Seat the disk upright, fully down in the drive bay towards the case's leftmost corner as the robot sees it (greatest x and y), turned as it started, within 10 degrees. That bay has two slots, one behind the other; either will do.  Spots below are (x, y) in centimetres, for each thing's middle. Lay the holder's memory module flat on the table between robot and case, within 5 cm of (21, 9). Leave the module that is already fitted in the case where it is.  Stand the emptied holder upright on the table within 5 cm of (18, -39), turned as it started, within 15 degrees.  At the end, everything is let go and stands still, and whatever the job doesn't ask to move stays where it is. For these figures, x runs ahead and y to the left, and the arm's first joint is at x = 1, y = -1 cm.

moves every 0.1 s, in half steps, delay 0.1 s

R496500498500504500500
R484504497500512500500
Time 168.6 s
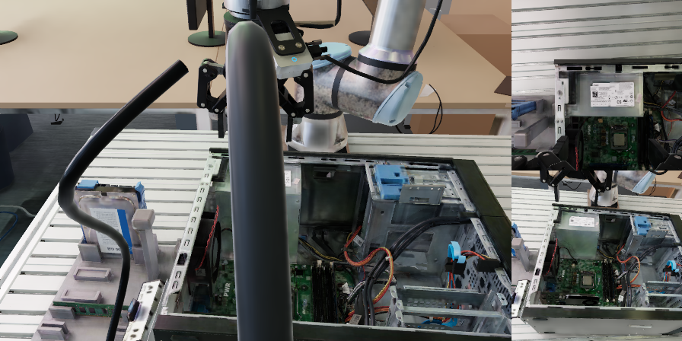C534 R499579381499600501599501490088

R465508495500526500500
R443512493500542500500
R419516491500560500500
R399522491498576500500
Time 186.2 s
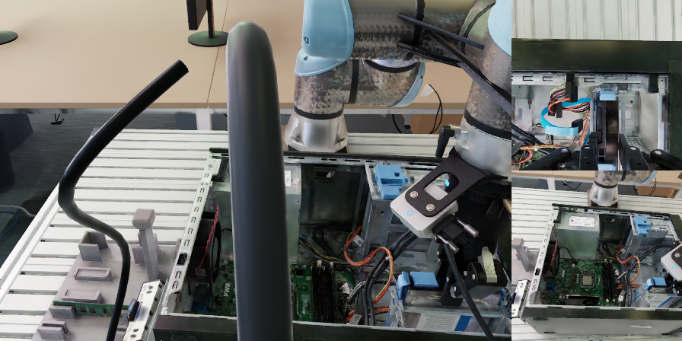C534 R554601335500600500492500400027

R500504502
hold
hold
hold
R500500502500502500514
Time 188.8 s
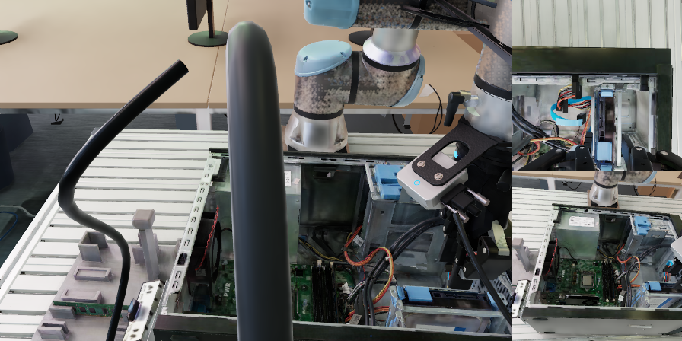C534 R554593335500600500491500400036

R500490500
R500494500
hold
hold
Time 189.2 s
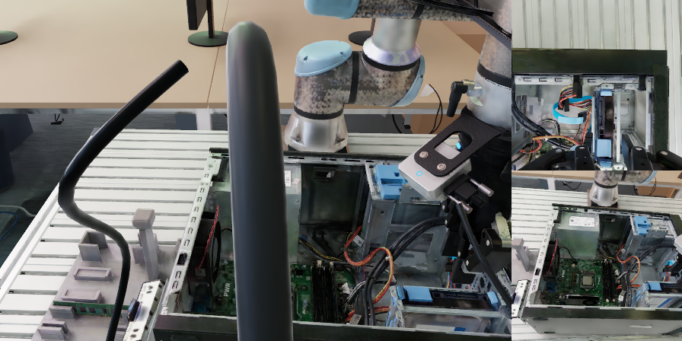C534 R554591335500600500491500400036

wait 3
R482502498
R433504488
R360504478
R271508474
R297508479
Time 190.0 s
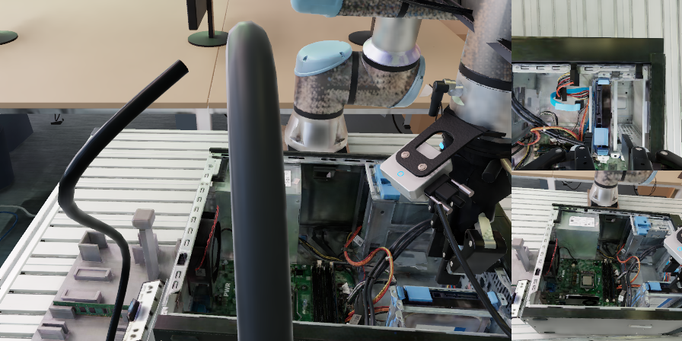C534 R547590333500600500491500400036

R236510491
R297510497
R234512515
R295510518
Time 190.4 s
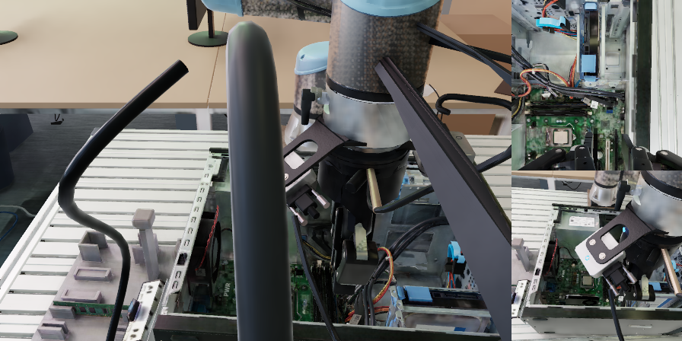C534 R519591331500600500491500400036

R233512541
R293510538
R239512567
R300510555
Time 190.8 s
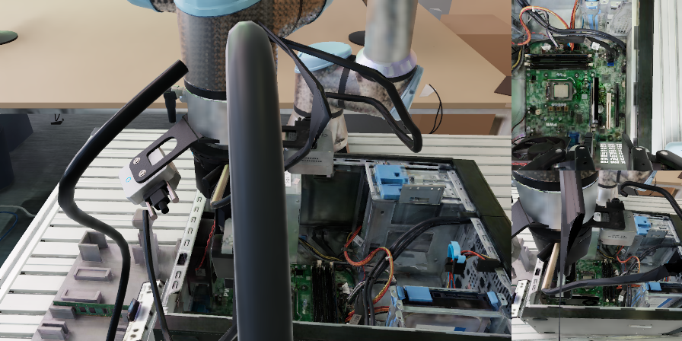C534 R491592335500600500491500400036

R262510583
R250512604
R301510587
R311510595
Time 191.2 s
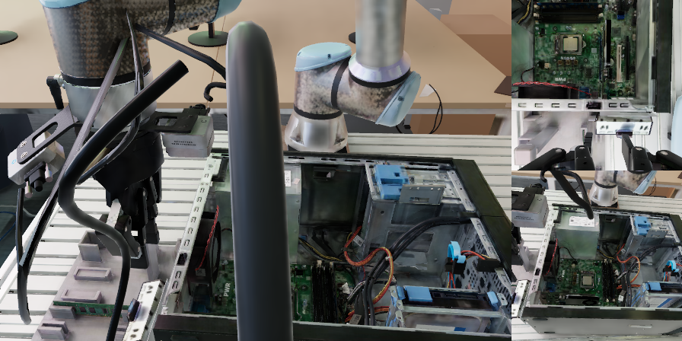C534 R466593342500600500491500400036

R356510579
R401508557
R439506537
R468506521
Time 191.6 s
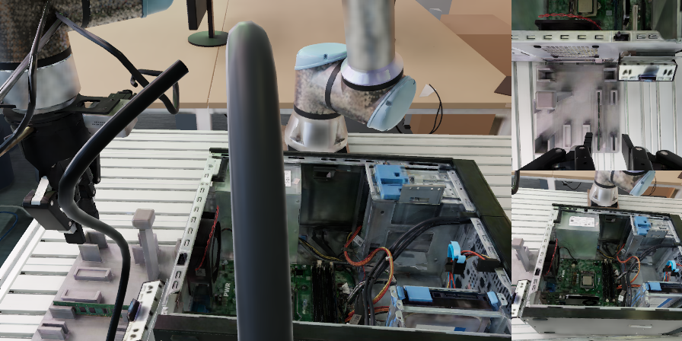C534 R444593353500600500491500400036

R483504510
R492504505
R496504502
R498504502
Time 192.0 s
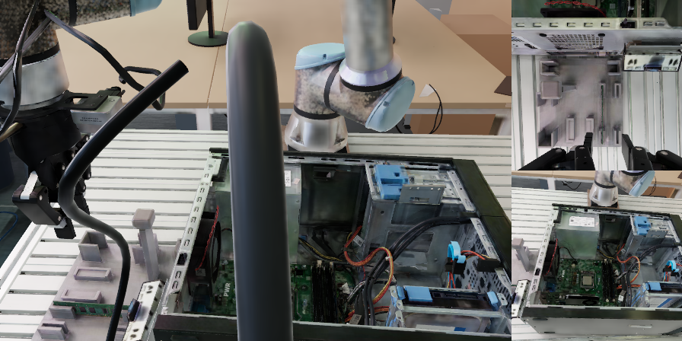C534 R441593355500600500491500400036

R498504500
R498504500
R498504500
R498504500
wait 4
R498526498
R491590493
R489670491
R496740496
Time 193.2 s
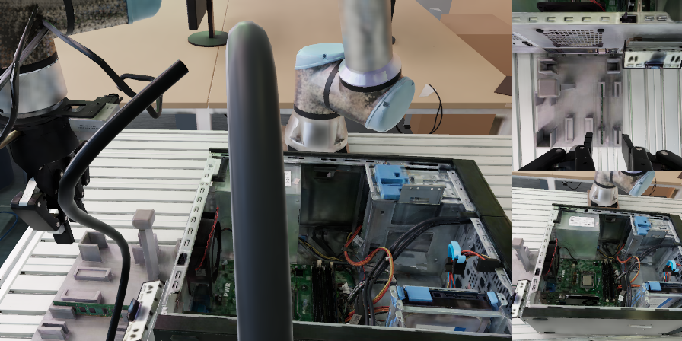C534 R440596354500600500491500400036

R500706498
R509712507
R515674511
R513626511
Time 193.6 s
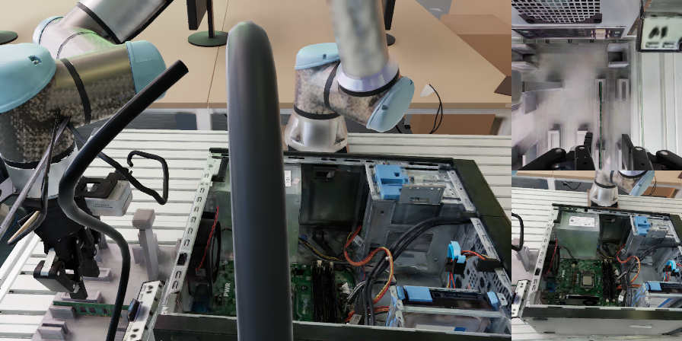C534 R440623354500600500491500400036

R511580509
R506544505
R504522504
R502508502
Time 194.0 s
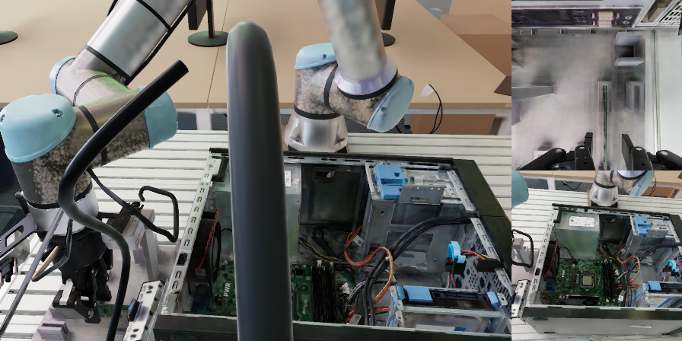C534 R441636355500600500491500400036

R502500502
hold
R502494500
R500494500
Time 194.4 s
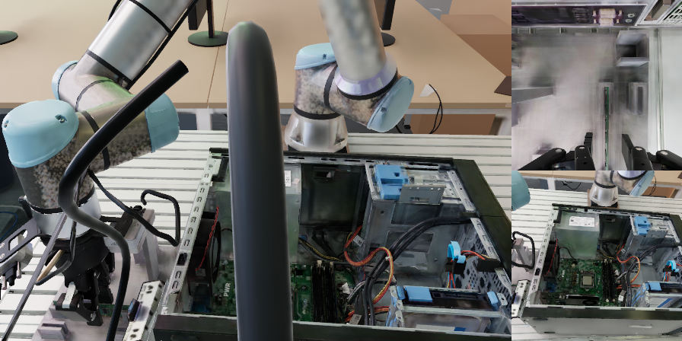C534 R441637355500600500491500400036

R500494500
R500494500
R500494500
R500494500
R500494500
R500494498
R498494498
R498496498
R498496498
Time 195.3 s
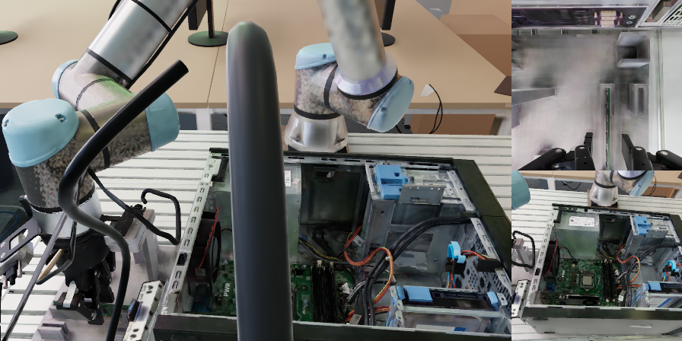C534 R441637355500600500491500400036

R498498498500498500464
R498498498500498500464
R500498498500498500464
hold
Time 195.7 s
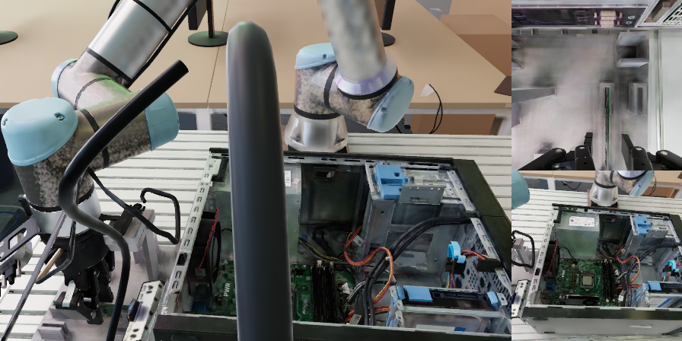C534 R441636355500600500492500400036

R500500500500500500480
hold
hold
hold
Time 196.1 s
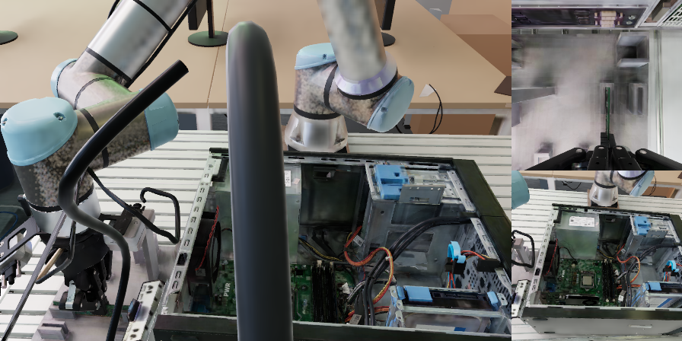C534 R441636355500600500492500400003

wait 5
R500488500
R500476500
R500466500
R500456498
R500452498
R500450498
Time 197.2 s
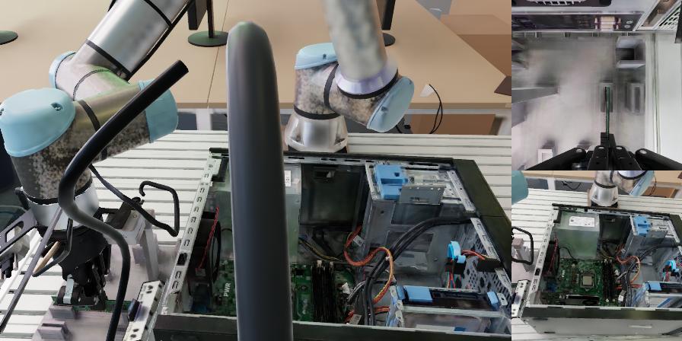C534 R441633355500600500492500400003

R500458500
R500470500
R500480500
R500490500
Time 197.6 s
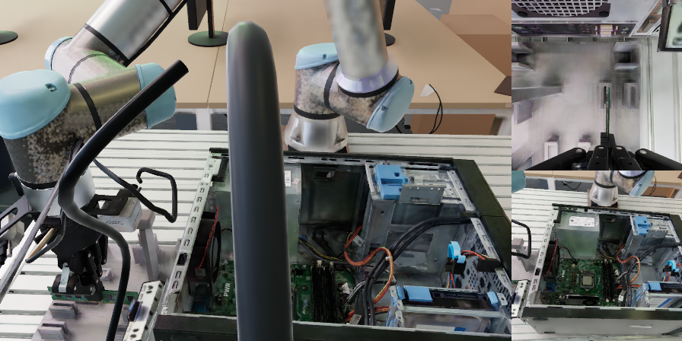C534 R441628355500600500492500400003

R500494500
hold
hold
R502476498
R508418497
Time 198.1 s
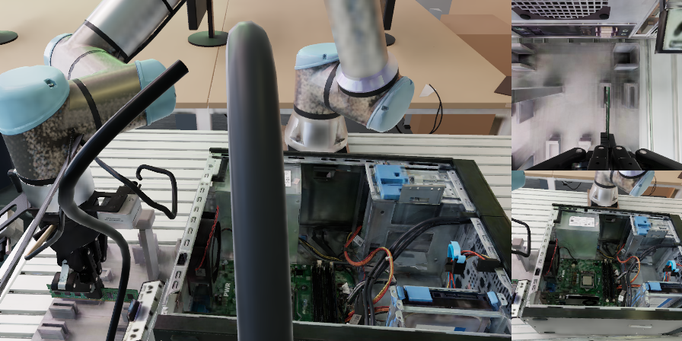C534 R441627355500600500492500400003

R522346498
R538280503
R551254512
R545302512
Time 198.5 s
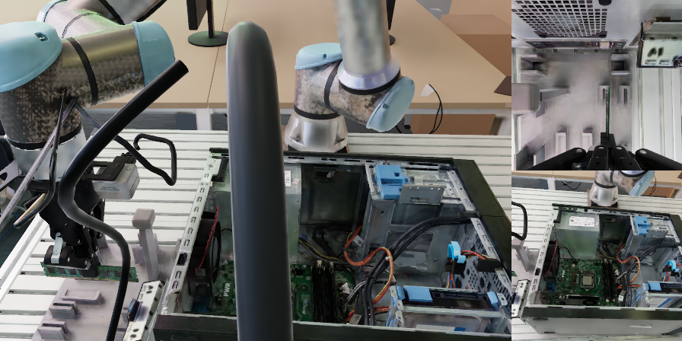C534 R442615355500600500492500400003

R541342514
R529400512
R519442506
R510468503
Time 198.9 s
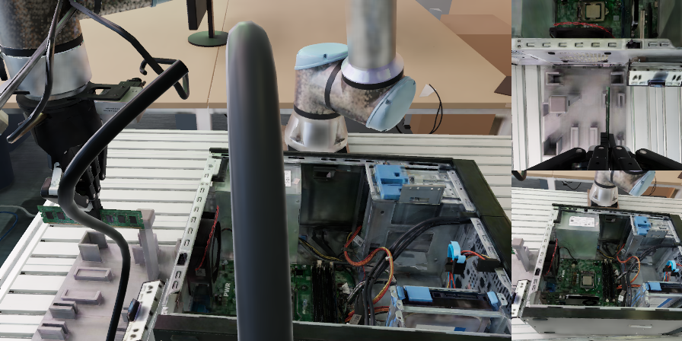C534 R447592356500600500492500400003

R506486501
R504494500
hold
hold
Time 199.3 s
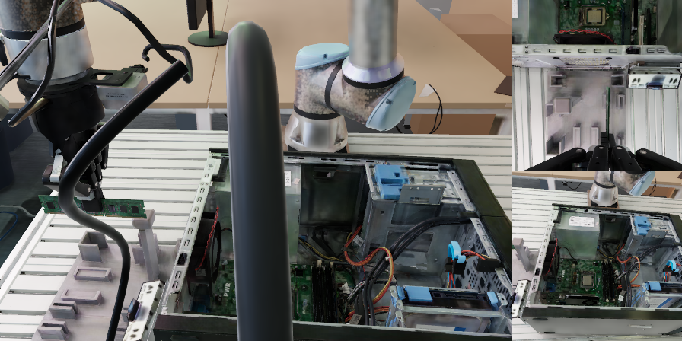C534 R449588357500600500492500400003

hold
R516496499500496500497
R560486501504484502497
R627472509508466505497
R705460526513444507497
R776450552519422510497
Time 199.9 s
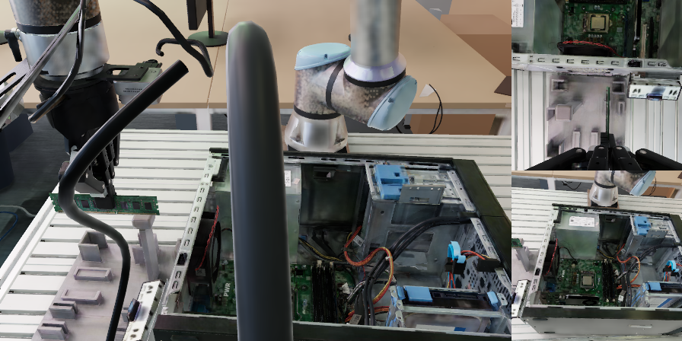C534 R453587357500600501495501400003

R731460550515434509497
R766460583519420512497
R695472569513440509497
R732474608517424513497
